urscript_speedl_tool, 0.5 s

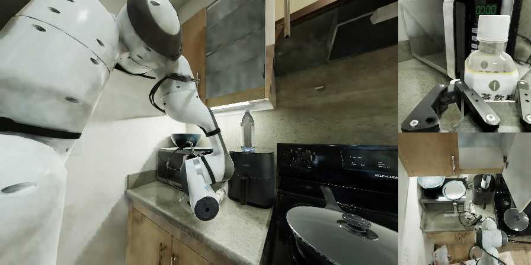R -15 219 682, -12 9 99, 99 0 12, 57. Camera 359, 0 -6 100, 100 -1 0

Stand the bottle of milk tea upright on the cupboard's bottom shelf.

speedl(in_tool([0.001, 0.001, 0.000, 0.00, 0.00, -0.01]), a=5)
rq_move(200)
